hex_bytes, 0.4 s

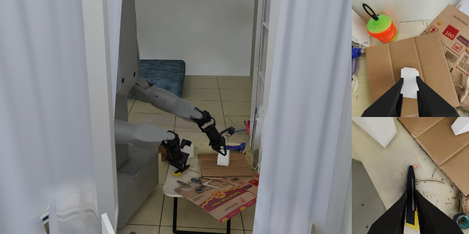R 30 920 1803, 28 87 40, 81 1 -58, 20. L 241 869 1862, 53 84 -10, -18 -1 -98, 23. Camera 940, 0 34 94, 100 0 0

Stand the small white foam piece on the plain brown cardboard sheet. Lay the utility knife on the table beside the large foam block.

7F97FC8018067FC8058138037EC8038068018045FF
